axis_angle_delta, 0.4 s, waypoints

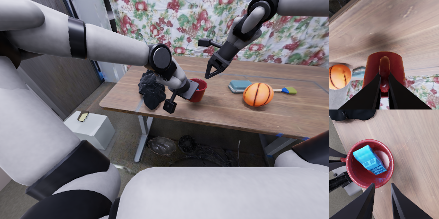R 512 -124 165, 13 36 -93, 83 -55 -10, 24. L 463 -42 102, 46 -43 -78, 68 73 -1, 9. Base. Camera 64 61 416, 70 0 -72, 0 -100 0

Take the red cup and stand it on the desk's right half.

right position: -1.0 -1.8 1.2; rotation: -0.54 0.27 -0.80 7.6; gripper: 2.4
left position: -2.0 -2.0 0.8; rotation: -0.22 -0.95 -0.21 0.8; gripper: 0.0
base: 0.0 0.0 -0.1
